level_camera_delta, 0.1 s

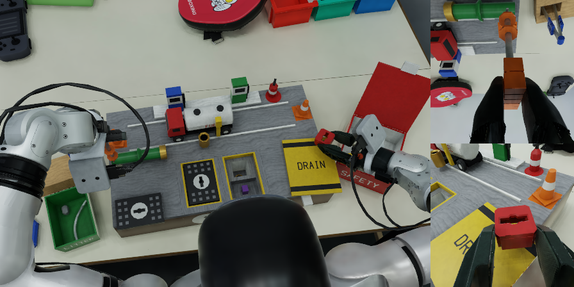R 227 727 393, -74 36 57, 63 8 77, 32. L -196 604 340, -5 89 46, -99 2 -14, 13. Camera 849, 0 88 47, 100 0 0

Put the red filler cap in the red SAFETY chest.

R532506510496520500490 L466506503501499501487
